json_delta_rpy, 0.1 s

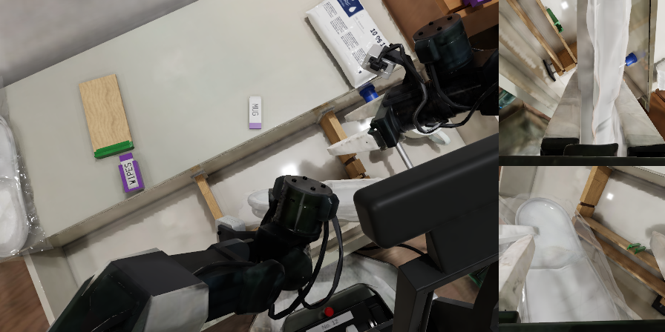R 346 -90 162, 17 73 -66, 45 -66 -61, 99. L 270 39 121, 34 -30 -89, 86 -28 43, 21. Camera 251 119 762, 17 -7 -98, -40 -92 0

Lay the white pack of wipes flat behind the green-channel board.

{"right": {"position": {"x": 7.2, "y": -4.2, "z": -2.0}, "rotation": {"roll": -1.4, "pitch": -0.7, "yaw": -1.2}}, "left": {"position": {"x": -2.7, "y": 0.7, "z": -6.4}, "rotation": {"roll": 0.9, "pitch": 1.6, "yaw": 0.9}, "grip": 0.00}}
